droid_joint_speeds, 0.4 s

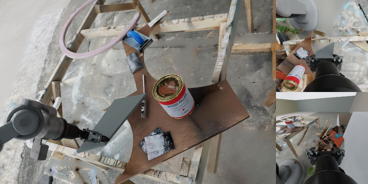R joints -124 38 109 93 42 -22 -74, 301 -564 144, 70 39 -59, 48 -88 -1, 101. L joints 20 39 20 -135 40 -46 28, 256 414 92, 25 3 -97, -15 99 -1, 97. Camera 207 -182 706, 30 63 -71, 47 -75 -46

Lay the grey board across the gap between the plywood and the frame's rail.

[0.00, 0.00, 0.00, 0.00, 0.00, 0.00, 0.00, 0.00, 0.04, 0.14, 0.42, 0.12, 0.79, 0.16, -0.71, 0.44]
